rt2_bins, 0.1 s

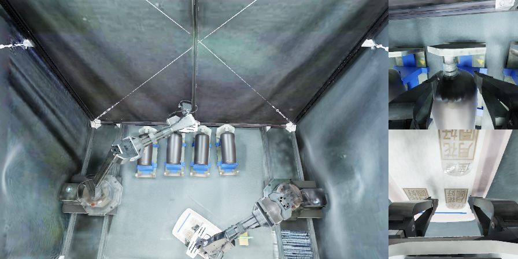R -175 10 15, 24 35 -91, -83 55 -1, 47. L 325 87 137, 22 31 -92, 2 -95 -31, 47. Camera -227 -1 1260, 45 0 -89, 2 -100 1

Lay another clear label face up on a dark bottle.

0 128 128 128 128 128 128 56 128 131 127 102 128 122 54
